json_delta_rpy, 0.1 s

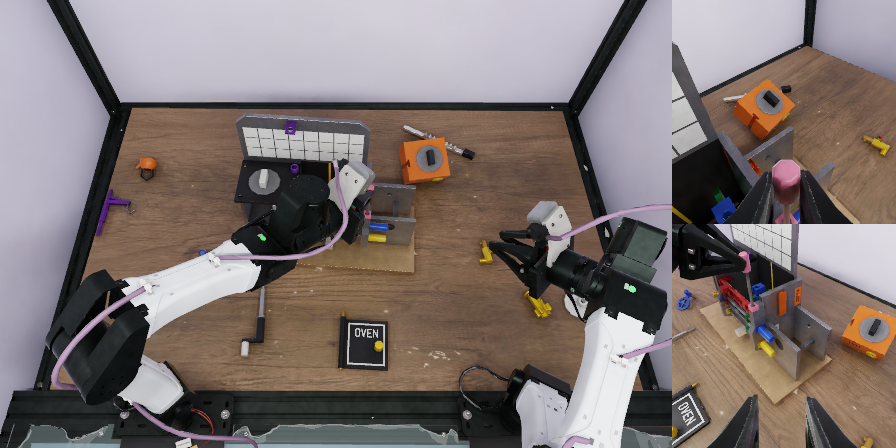R 215 -244 266, 65 66 -37, 71 -70 1, 22. L 327 -33 238, 66 -67 -32, -71 -70 1, 13. Camera -178 25 979, 51 -1 -86, 0 -100 1

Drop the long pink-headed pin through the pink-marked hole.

{"right": {"grip": 0.22}, "left": {"position": {"x": -0.3, "y": 0.0, "z": -2.2}, "rotation": {"roll": 0.0, "pitch": 0.0, "yaw": 0.3}, "grip": 0.00}}
